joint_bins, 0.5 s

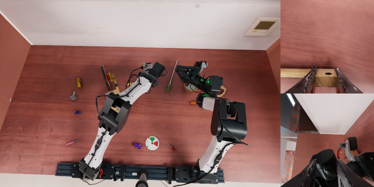R joints -7 123 59 74 -63 99, 488 -154 197, 55 83 8, 4 6 -100, 29. L joints -33 141 111 -37 -20 -38, 505 -4 29, 50 8 -86, 17 -99 1, 25. Camera 47 17 934, 38 2 -93, 4 -100 -1

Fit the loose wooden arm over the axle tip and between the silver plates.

128 128 128 128 128 128 82 113 112 123 95 118 88 0
